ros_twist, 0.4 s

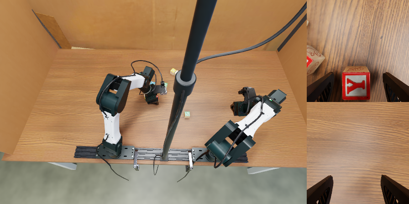R 216 -377 161, 56 8 -83, 12 -99 -1, 62. L 331 45 22, 6 -41 -91, -98 -18 1, 65. Camera -196 30 930, 49 3 -87, 3 -100 -1

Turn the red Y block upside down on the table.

right_twist: {linear: {x: 0.000, y: 0.000, z: 0.000}, angular: {x: 0.00, y: 0.00, z: 0.00}}
right_gripper: {position: 0.060}
left_twist: {linear: {x: -0.003, y: -0.003, z: 0.001}, angular: {x: -0.01, y: 0.00, z: -0.01}}
left_gripper: {position: 0.024}
